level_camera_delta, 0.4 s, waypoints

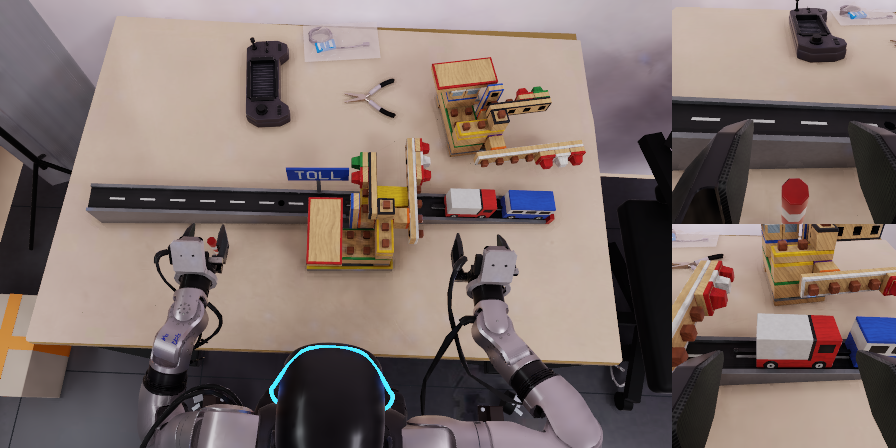R 255 839 277, 3 26 96, 100 1 -3, 70. L -233 841 297, 4 25 97, 100 0 -4, 51. Camera 985, 0 94 34, 100 0 0

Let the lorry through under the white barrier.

done
